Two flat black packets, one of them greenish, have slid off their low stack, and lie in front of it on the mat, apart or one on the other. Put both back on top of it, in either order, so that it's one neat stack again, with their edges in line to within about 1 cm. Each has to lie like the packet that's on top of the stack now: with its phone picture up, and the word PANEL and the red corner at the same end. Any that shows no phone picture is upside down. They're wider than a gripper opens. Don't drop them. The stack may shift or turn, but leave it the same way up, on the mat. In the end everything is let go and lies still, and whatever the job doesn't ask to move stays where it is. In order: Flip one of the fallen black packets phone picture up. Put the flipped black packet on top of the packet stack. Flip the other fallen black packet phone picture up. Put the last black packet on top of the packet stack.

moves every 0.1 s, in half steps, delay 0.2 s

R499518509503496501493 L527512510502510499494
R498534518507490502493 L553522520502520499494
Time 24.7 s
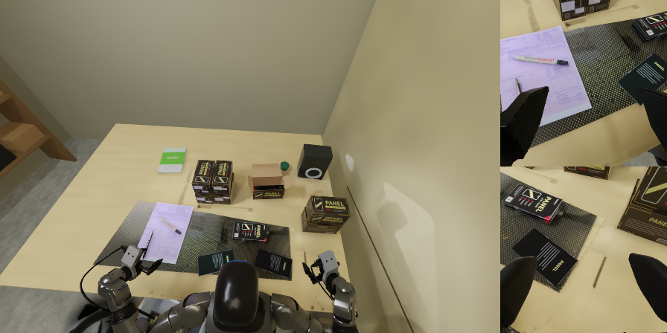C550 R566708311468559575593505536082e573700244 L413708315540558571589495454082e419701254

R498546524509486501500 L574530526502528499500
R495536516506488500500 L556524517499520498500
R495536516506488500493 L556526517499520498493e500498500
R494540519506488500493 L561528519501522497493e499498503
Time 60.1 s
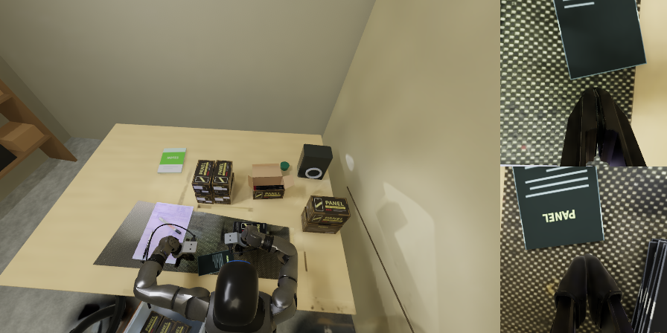C550 R489752331458589482492516598000e542708317 L441753321549586487499486401000e418695286

R496518501 L504518501
R497522503 L506522500
R499520503 L504518501
R500518500 L502516499
R499516498 L503514501
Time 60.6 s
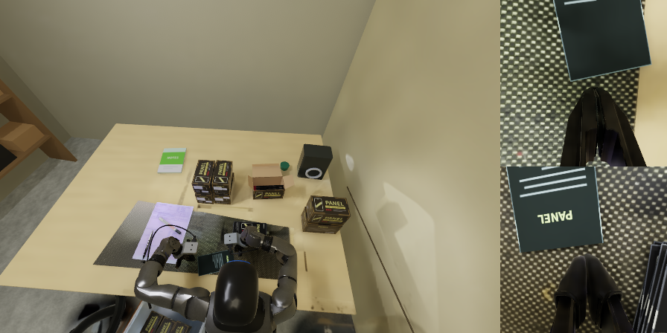C550 R488755332458589482491515598000e541709317 L442755321549586487500486401000e418696287

R499516498 L502514499
R501512497 L504510501
R501512497 L504512499
R501512497 L503512501
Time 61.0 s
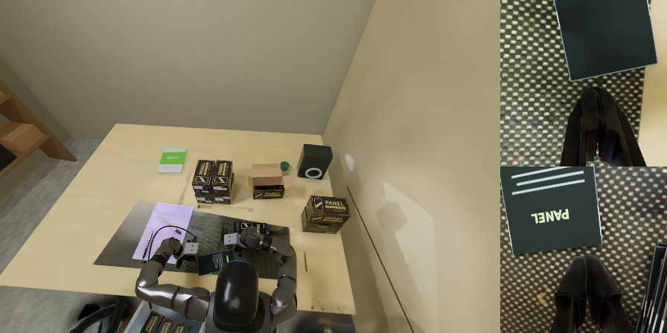C550 R488757332458589482491515598000e541711317 L442757321549586487500485401000e419697287

R502512499 L502512499
R502512499 L503510501
R501510497 L503508501
R502510499 L503508501
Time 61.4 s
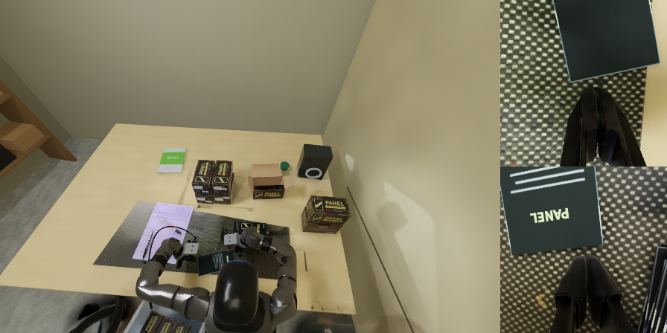C550 R488757332458589482491516598000e541711316 L442758321550586487499485401000e419698287

R501510497 L503508501
R501510497 L503508501
R501510497 L503508501
R501510497 L504508501
R501510497 L504508501
R501510497 L504508501
R501510497 L503508501
R501510497 L503508501
R501510497 L504508501
R501510497 L504508501
R501504497 L504502501
R499496498 L504496501
R492498496 L511496502
R485498494 L518498504
R478500492 L523498507
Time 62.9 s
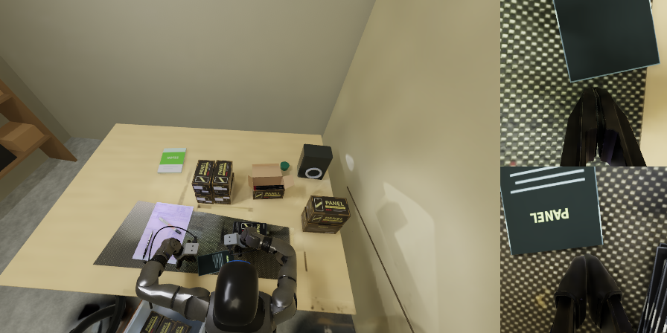C550 R488757332458589482491515598000e541711316 L442758321549586487500485401000e419698287

R480500496 L526500508
R484498497 L523498505
R482496496 L523496505503504495500
R484486495 L523486505504506492500
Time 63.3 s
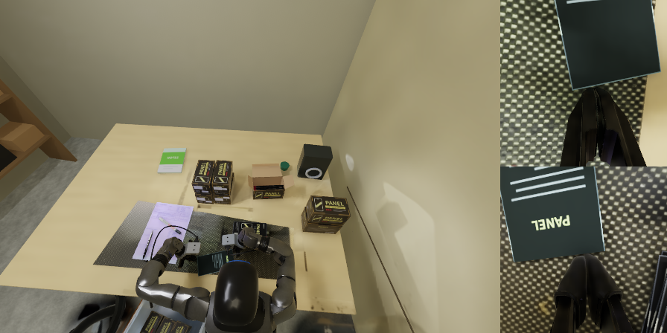C550 R486757331460590482493517598000e538711317 L443758321547587487502484401000e419697288

R484478497502496506500 L523476505504506492500
R487468494503492509500 L526468508508510491500
R492462488504490511500 L528462509511512490500
R502462489512480517500 L541464514520522485500
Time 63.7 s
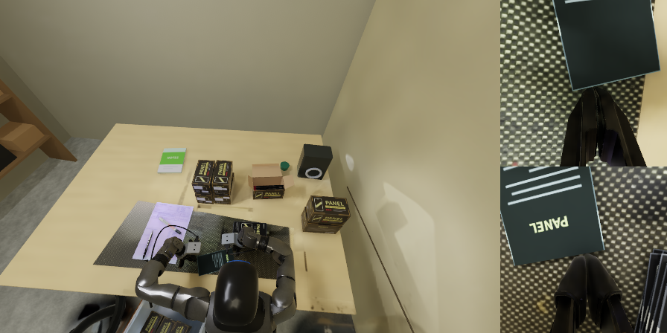C550 R486756332460590485495514599000e538710317 L444756321546588487503484401000e419696287

R511466488520474523500 L547466516527532480500
R515468489526468527500 L553468518533538478500
R513470487529468528500 L549468519535538480500
R511468490530466526500 L549470519537538479500
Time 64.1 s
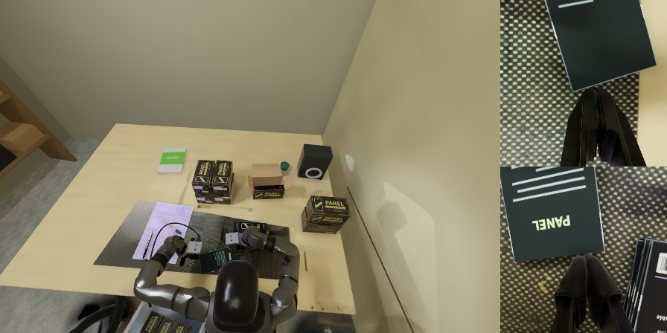C550 R490751333455589489488506599000e545708316 L447751322550586490491493401000e418695287

R511468490532466525500 L548472518538538481500
R511468490533466523500 L550472517538538481500
R511468490533466523500 L550472517536538482500
R512468492534468520500 L549472515536538482500
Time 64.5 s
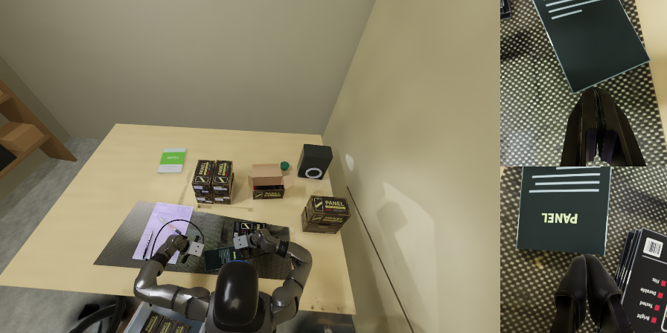C550 R496747333446584497473487596000e557708311 L453748325556583495472513405000e418695287

R509470490536468520500 L548472518539538483500
R509470490537468517500 L548470518541536484500
R509472490537468517500 L548470518541536484500
R508472491537466515500 L547472516539536485500e503524509
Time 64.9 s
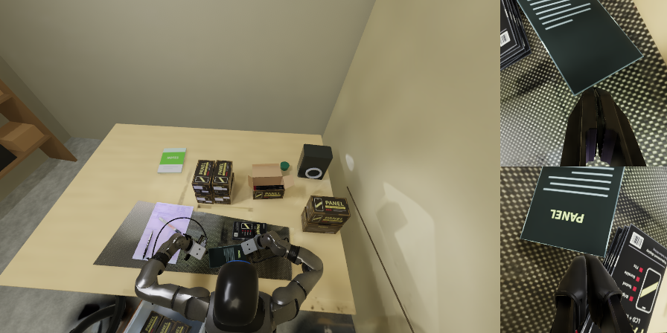C550 R502744333440580505462466586000e566707304 L458745327560580499456532416000e419696288

R508474491537468511500 L549472513540538487500e504528511
R506474492537468511500 L545472514542536488500
R507474489537468511500 L546468516544536487500
R506478487537468509500 L546472512542536488500
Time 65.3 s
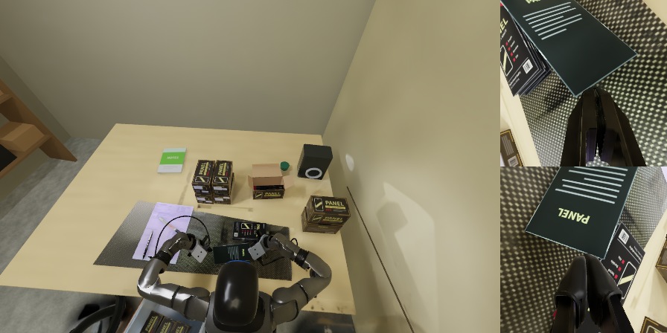C550 R507741334437576512451448570000e571705298 L463742329563577503443549434000e419699289

R505478490538470506500e513500475 L546472510541536490500
R503480491537470504500e511502477 L544474511542536492500
R504480492539472502500 L545474508541536490500
R502480493540472501500 L544476506542536492500
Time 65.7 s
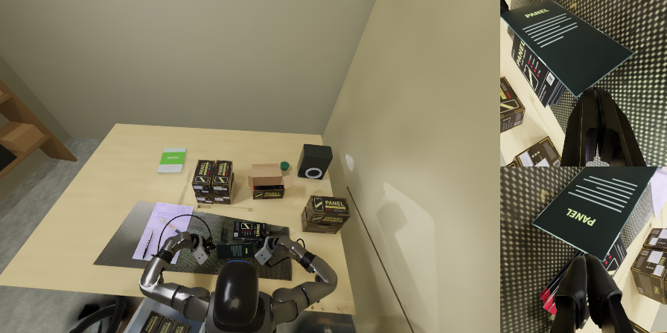C550 R511739334435574518441436549000e574703293 L467740332564576508433561458000e420701290

R501484489538472500500 L542478505542536492500
R498486488535470499500 L539478504542536494500
R498488488534472499500 L537478504540534493500
R493490485522478503500 L532482500529526492500
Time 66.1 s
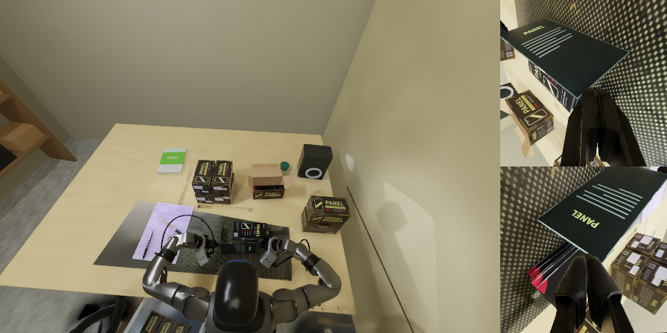C550 R515737335436572527433430524000e576701289 L470739333565575513427566485000e421703292

R492492488524478502500 L534484499529526492500
R492492488527476499500 L532484500534528495500
R494492487535472497500 L534484499539532495500
R493492485535472497500 L534482499540534495500e512540504
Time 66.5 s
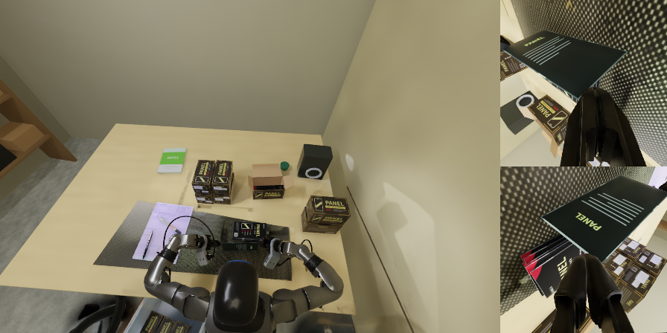C550 R516737335436570532427431504000e577700287 L472739335565574518425565507000e421706293

R491492486537470496500 L531484498541534497500e514542504
R487492487536470494500 L527482497542532499500
R483490487536470494500 L522482497544532498500
R485490488536472494500 L524482496542532499500
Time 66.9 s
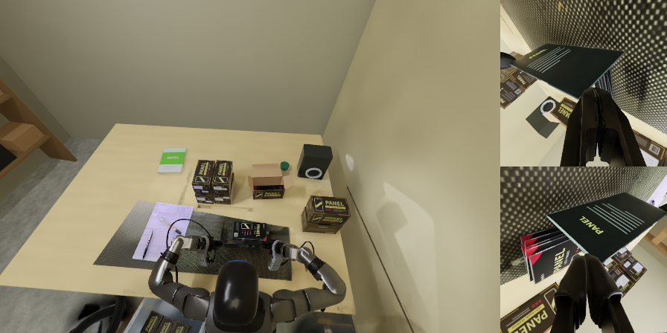C550 R518737335437568538423440479000e577698285 L474739335566572523426558533000e423711293

R484490489523480501500e503510491 L521484495528524497500
R481490487509486508500e501512496 L520482496515514495500
R481490487501492510500 L521486493505510490500
R484490489499494509500 L523488492502508489500
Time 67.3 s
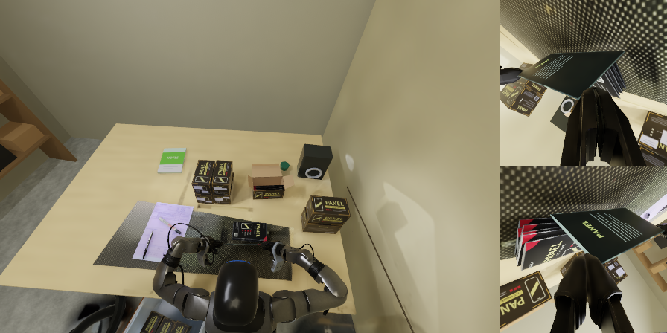C550 R519737335438565543422451461000e578698283 L475738336566570528429546553000e424716292

R484492489497494509500 L523488492501508489500e501498502
R484492489497494509500 L523488492501508489500e499496503
R484494489497494509500 L525488492501508489500
R484494489497496509500 L525488494501508489500
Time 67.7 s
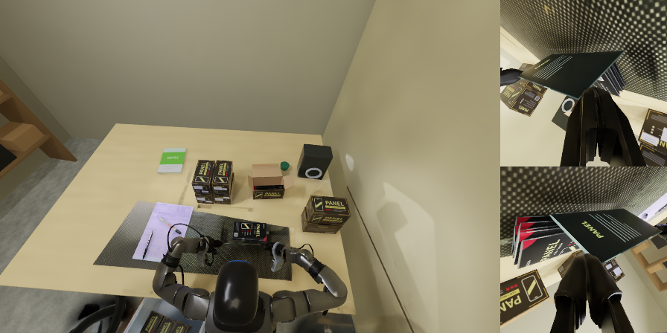C550 R519737335437565543422452459000e578699283 L474738336566569529429545554000e424716292

R484492489497496509500 L523488492501506489500
R484492489497494509500 L521486493501506489500
R484492489497494509500 L521486493501506489500
R484492489497494509500 L521486493501508489500
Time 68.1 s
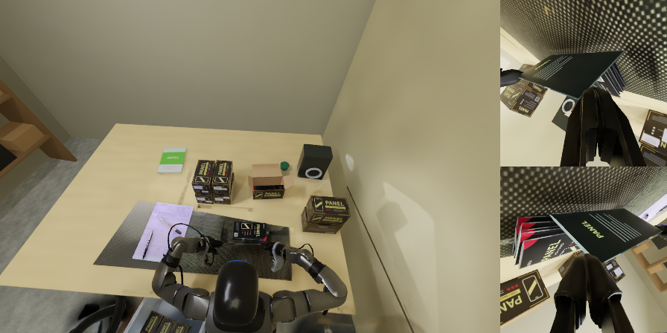C550 R519737335437565543422452459000e578699283 L475738336566569528429545554000e424715292

R484492489497494509500 L521486493501506489500
R483492487497494509500 L521486493501506489500
R483504480497494509500 L520498485501506489500
R482518472497494509500 L520512477501506489500
R483520461499494509500 L518514466501506491500
R483514455501494508500 L517508463503508491500
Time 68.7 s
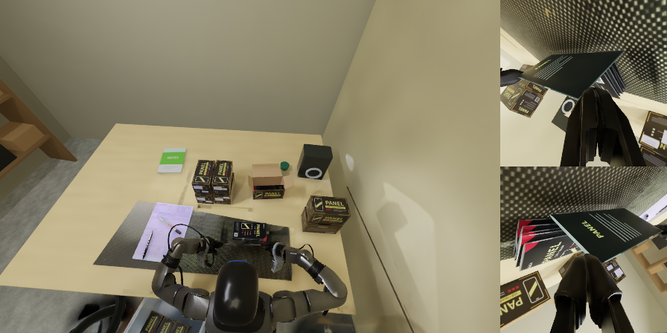C550 R519738334437565542422451460000e578699282 L475739335566569528429546554000e424716291

R482512451499494509500 L516506459503508491500e488502464
R483516449499492509500 L514512459501508491500e489502461
R482518453491496510500 L513514462495502491500
R485520456484500510500 L512518466489500491500
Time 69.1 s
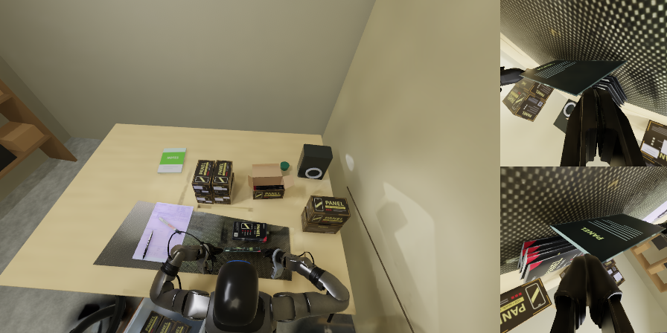C550 R519742328437565543422451460000e579698279 L475743329568568528430547554000e423719285

R485528461472504511500 L513522468477494493500
R487534460462508513500 L513528468466492493500
R486536465456510513500 L513532470460488493500
R497542472456514506500 L505538477459486497500
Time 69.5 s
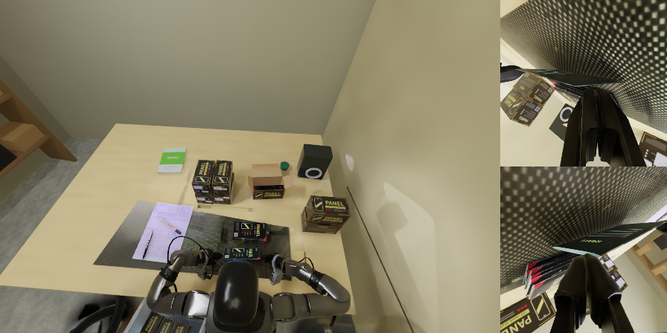C550 R518746323435566539424445466000e579699277 L475747324568569524430552548000e422719281

R508548480458516499500 L499540485463486502500
R509546482461514498500 L497538491467488503500
R510534486472510499500 L496528493478492503500
R513530487478508497500 L494524494482494504500
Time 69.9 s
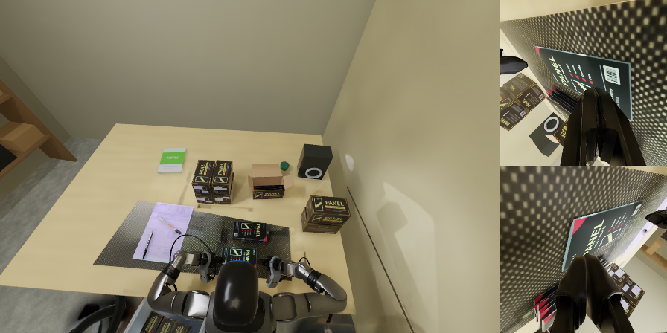C550 R515751320433569528426434484000e578704279 L477752321569571513429564530000e422719282

R515528489480506496500 L494520494484496503500
R513526489482504498500 L492518496488496502500
R515520489487504498500 L490512495492498503500
R515512489491502499500 L488506496
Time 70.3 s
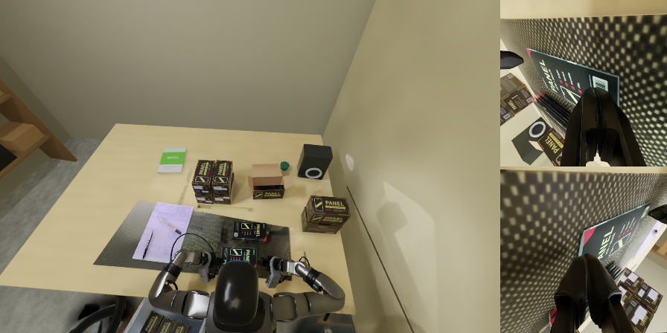C550 R516755319434571524426433494000e578706280 L476756320568572509428566520000e423719284

R518508490493502498500 L486504496
R520508491494502496500 L482504498
R518508492494502496500 L483504499
R514508491495502497500 L485504499
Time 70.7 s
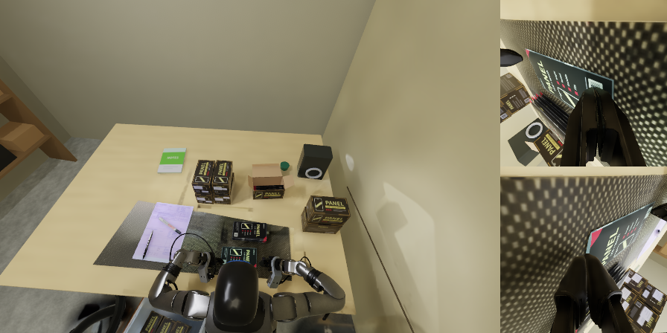C550 R518755319433571522426432496000e578705280 L475756320569572507428567518000e423719284

R512510492495502497500 L489504499
R510510492494502496500 L491504499
R511510494496502495500 L493506498
R510510492496502495500 L493506498
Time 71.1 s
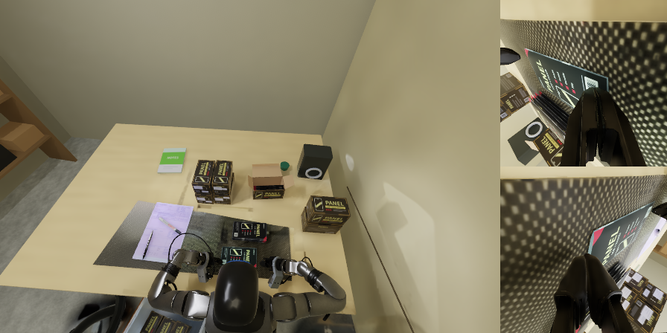C550 R518755318433571522427432496000e578704279 L474756320569572507428567518000e422718283

R508510493 L493504498
R504506494 L496504499
R503504495 L497504499
R503504495 L497502499
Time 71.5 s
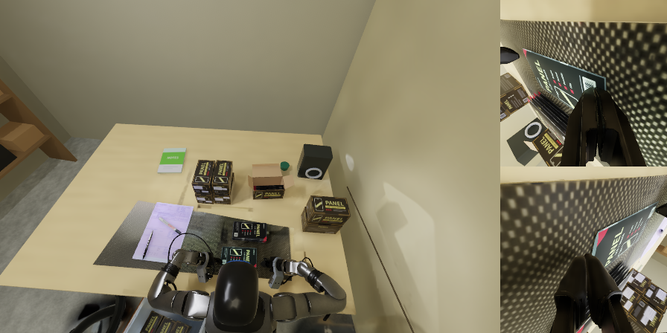C550 R519756318434572522426433497000e578704279 L473757320568573507427566518000e422718283

hold
hold
hold
hold
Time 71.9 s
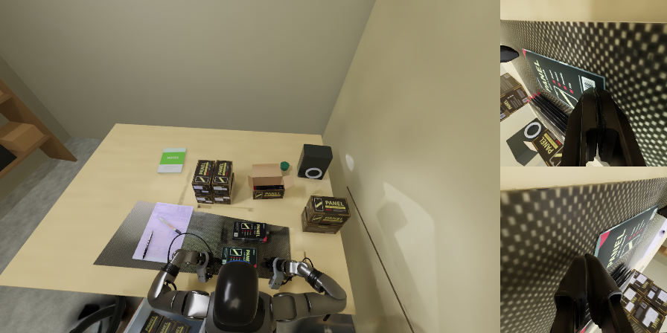C550 R520756318435573521425434498000e578703279 L473757320568573508427566518000e422718283

R501488504490508501500 L496490501490492501500
R504476505482516502500 L495478504482482502500
R502474506473524503500 L496476508475472500500
R497480505472528503500 L505478509471468495500
R496486508470530504500 L505486509469466496500
R499492509470530504500 L501492510470466498500
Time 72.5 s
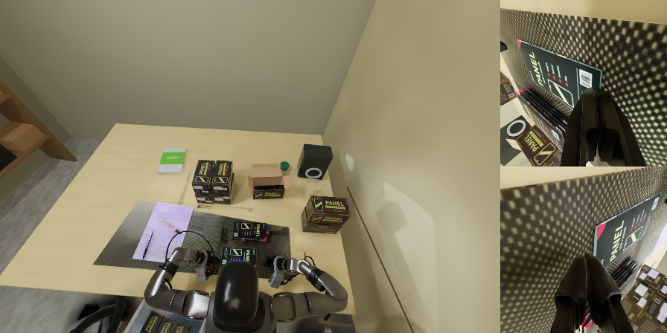C550 R521754318437575520425435512000e578701279 L471755320564577507423564504000e421714284

R498496507470532504500 L501494510470466499500
R498498507469532502500 L502494512472464499500
R496498508469532502500 L502496512472464499500
R494496506470530504500 L504494511472464499500
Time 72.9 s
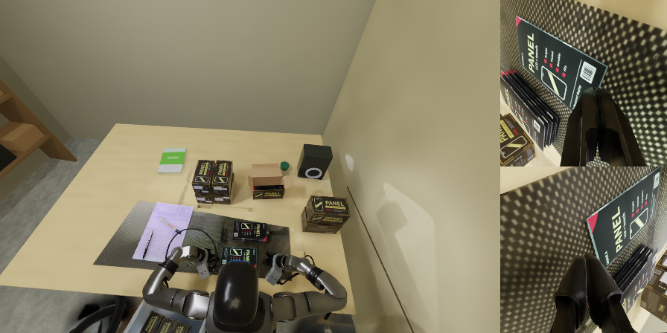C550 R521753320440578518431438537000e578702280 L471754321562579505424561477000e420711285

R494498506470532504500 L504494513473466501500
R494498506471532501500 L504494513473466503500
R494498508471532501500 L503496514473464503500
R496496508471532501500 L504496511473464501500
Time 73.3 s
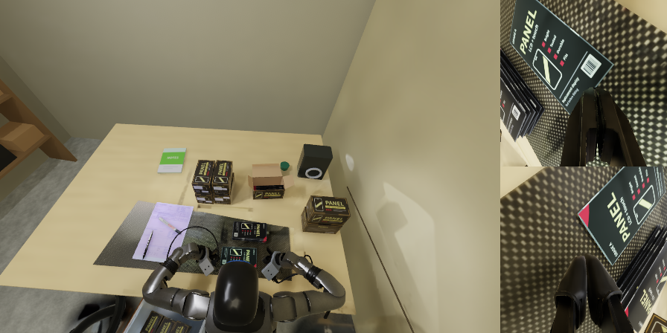C550 R521753321443581515440447560000e578703282 L470754323559581504430553452000e420710286

R496496508470532499500 L504496511473464501500
R496498506472532499500 L504494513475464502500
R494498506472532499500e491526516 L504494513475464502500
R496498506472534499500e489526516 L504496513475464502500
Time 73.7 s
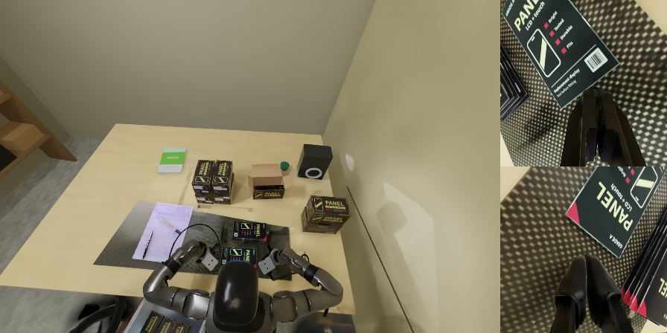C550 R520753322446583512454459579000e577706284 L470754324556583502441541430000e420710287

R496494512475534500500 L504496513475464502500
R500494513476534498500 L504496513476464504500
R499496511476534498500 L504496511476462504500
R499496509475534496500 L504496511477462506500
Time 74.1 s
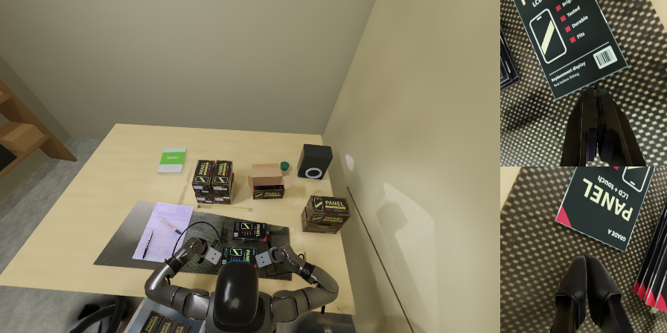C550 R520753323449586508471474592000e575709287 L470754325553585500456527414000e421711289

R498498507473534496500 L502498512477462506500
R498498507473534496500 L503498514479464505500
R498500507473534496500 L502498512479462505500
R499500509475536496500 L502498512479462507500
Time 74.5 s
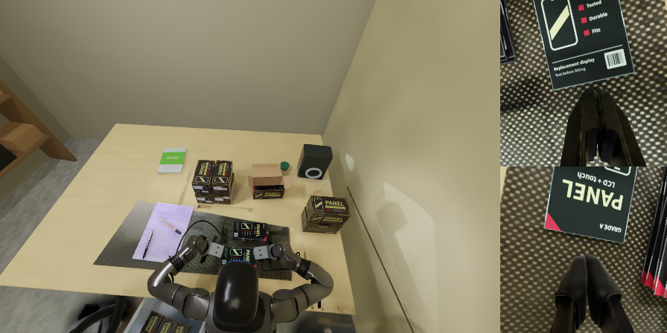C550 R519752325452588505490489599000e572712292 L470753327549587498476511404000e423711292

R500500506484524497500 L501496510487476504500
R501498504493512498500 L503498508494488502500
R499496504 L503498508
R496494506 L503496509
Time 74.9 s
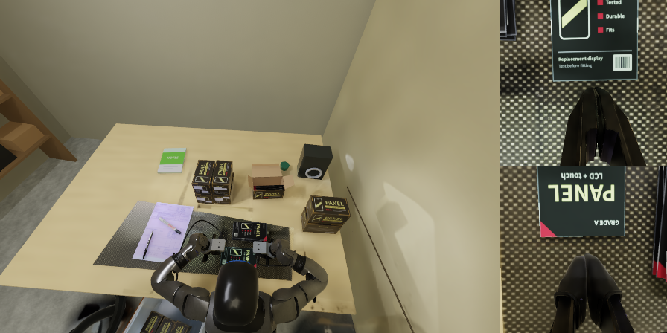C550 R519753325455589502508502600000e569713296 L470754327546589495493499400000e424712295

R496494506 L505494509
R496494506 L505494509
R497496505 L503494508
R497496505 L502496506
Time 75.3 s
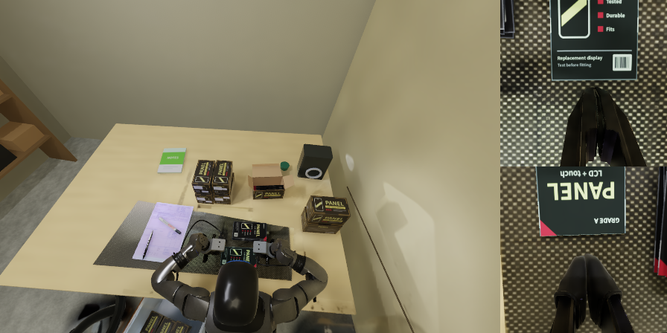C550 R519753325455589501509503600000e569713297 L470754327546589495494498400000e424712295

R497496503 L502498506
hold
hold
hold
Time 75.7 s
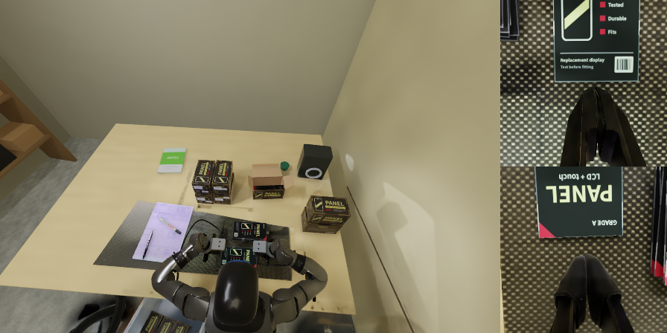C550 R519753326455589502508502600000e569713297 L470753328546588496494498400000e425712295

hold
R494508500 L497508497
R487516500 L494514494
R487520500 L493518492
R494516502 L492512494
R500514500 L493512498
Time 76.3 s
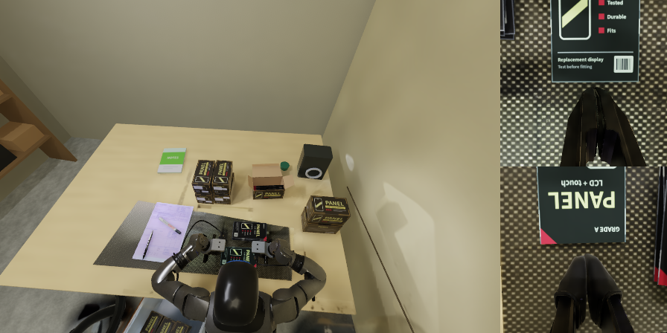C550 R517754325454589501508503600000e568714297 L470755327547588495494498400000e424713294

R503514501 L496512499
R502516499 L496514499
R500514500 L499512496
R502514499 L499514496
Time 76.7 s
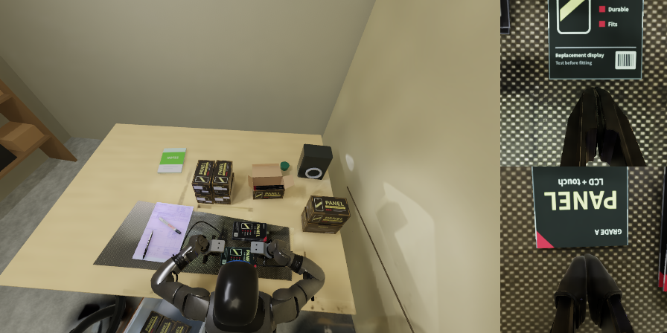C550 R516756326454589502508502600000e567715298 L470756327547588497494499400000e424713293

R502514499 L499514496
R502512499 L499514496
R502508499 L499510496
R502508499 L499508496
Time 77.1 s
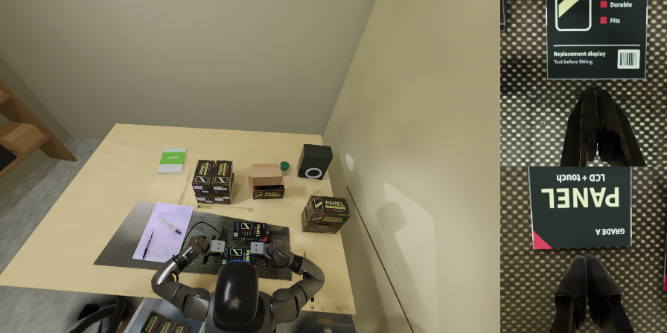C550 R516757326454589502508502600000e567716297 L469758327547588497494499400000e424714293

R502508499 L499508496
R502508499 L499508496
R502508499 L499506496
R502508499 L499506496
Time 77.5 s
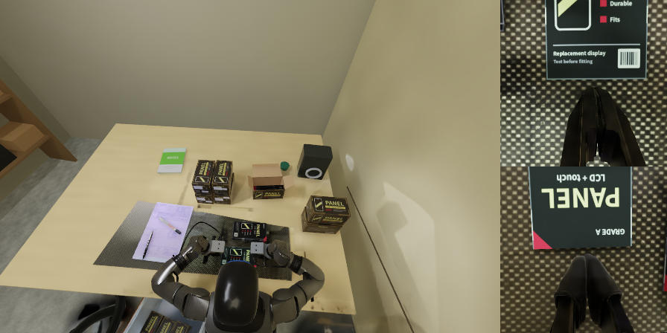C550 R516757326454589501508502600000e567716297 L469758327547588497494500400000e424714293

R502508499 L501506496
R502508499 L501506496
R502508499 L499506496
R502508499 L499506496
R502508499 L501506496
R502508499 L499506496
R502508499 L499508496
R502502499 L501502496
R500498500 L501496496
R494498500 L509496495
R487500498 L515498495
R480502498 L520498496
R482502498 L520500496
R481500500 L520498497
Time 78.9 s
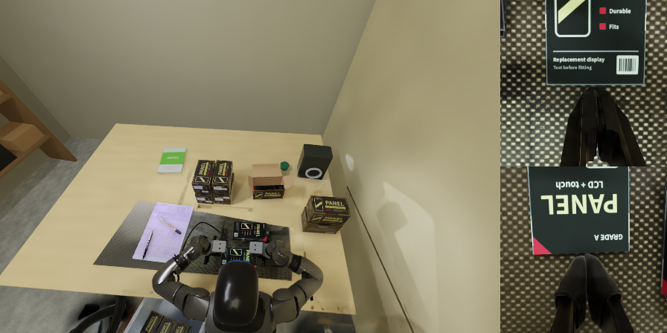C550 R515757326455589502509503600000e566716299 L471758327547588496495499400000e425715294

R480498498 L522496497
R480494498503494503500 L521492495501506496500
R480488498504492505500 L520486496501506496500
R480476498504492505500 L519474494502508493500
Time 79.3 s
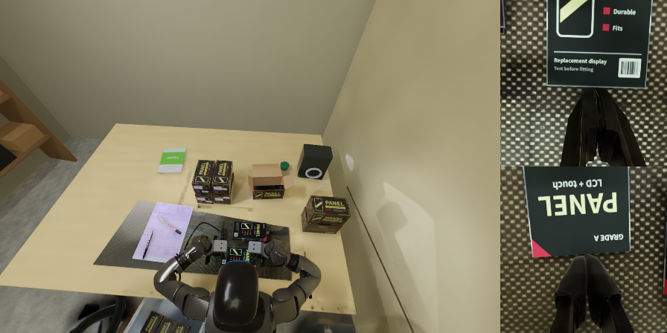C550 R515757326457590502512504599000e565717300 L471758328544590497497498400000e426715295

R482466496502492506500 L519466494500508494500
R482472496502492506500 L520470491499510492500
R481482494502490506500 L520482491499510492500
R481490494502490506500 L520490489499508492500
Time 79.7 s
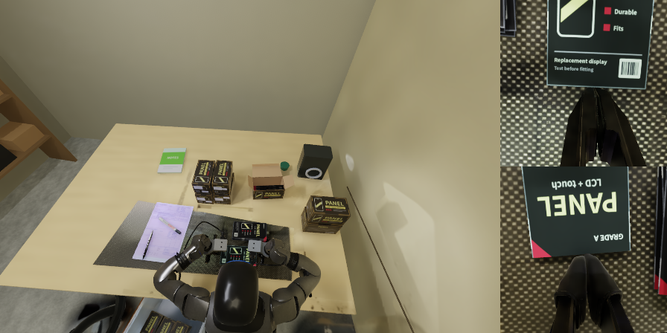C550 R515754327458591503513502599000e564716301 L471755328543590499498499400000e426714296

R481492494503490508500 L520492491499508492500
R481492494503490508500 L520492489500508494500
R480492496503490508500 L518492492500510494500
R480492496503490508500 L518492492500510494500
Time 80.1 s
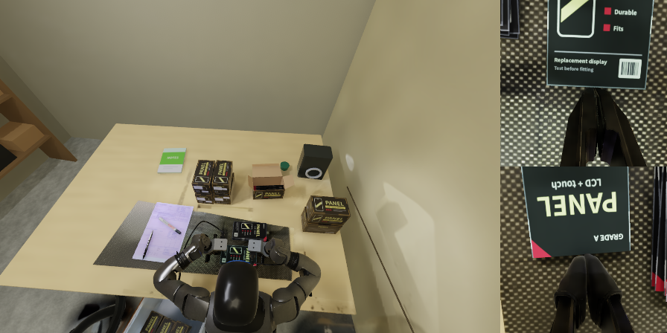C550 R515754327458591503513503599000e564715302 L471754328543590498498499400000e425713296

R480494496503490508500 L518492492499510492500
R480492496502490506500 L518492492500510494500
R480492496502490506500 L518492492500510494500
R482494496502490506500 L518492492500508494500
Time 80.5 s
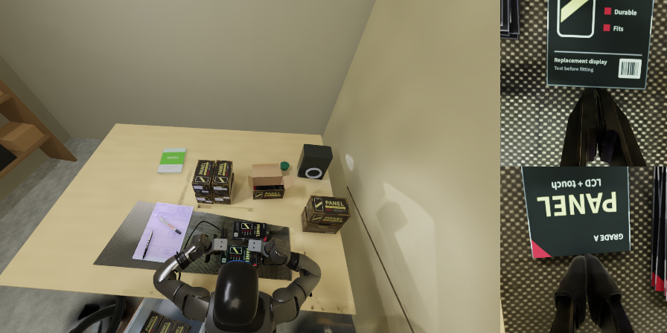C550 R515754327458591503513503599000e564715302 L471754328543590499498499400000e425713296

R481494494503490508500 L518494492500508494500
R479494494503490508500 L518494492500508494500
R496464514503490508500 L535464511499508492500
R513434533502490506500 L550434530499508492500
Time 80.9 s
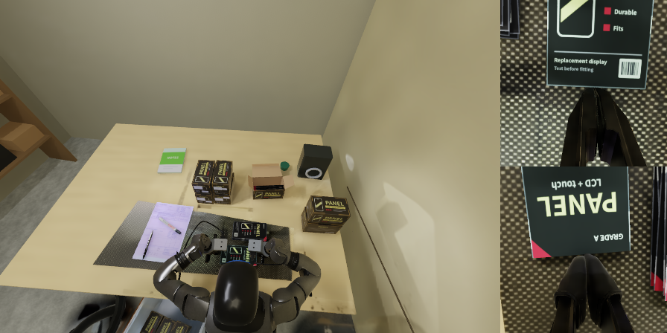C550 R515754327458591503513502599000e565714302 L471754328543590499498499400000e426713297

R518436542502488506500 L557438538498506494500
R511460534501488508500 L549466526494506496500
R505478528499486509500 L542484518494506496500
R496482518503486508500 L530490509497506497500e518484523
